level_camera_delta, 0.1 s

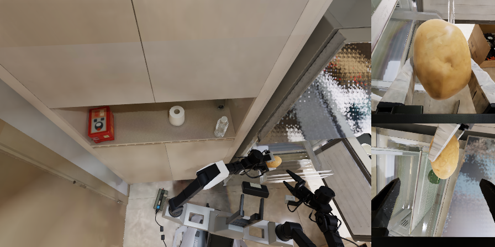R 536 978 248, -42 38 83, -20 -93 32, 100. L 490 1014 338, 92 35 16, 17 0 -99, 60. Camera 1311, 0 86 51, 100 0 0

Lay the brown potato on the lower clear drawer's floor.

R500500500500500500501 L501497499500500499460
